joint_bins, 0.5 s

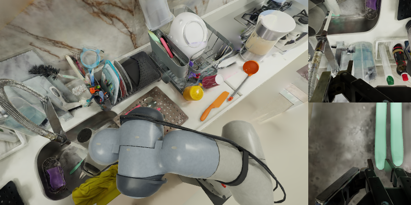R joints 52 58 -6 -102 24 159 100, 430 132 23, -3 6 -100, 96 29 -1, 26. L joints 5 -63 5 -159 2 125 9, 346 352 594, 48 2 -88, 2 100 3, 87. Camera 131 -47 1014, 36 -26 -90, -58 -81 0

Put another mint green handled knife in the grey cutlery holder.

126 131 129 130 127 128 127 73 128 128 128 128 128 128 128 254
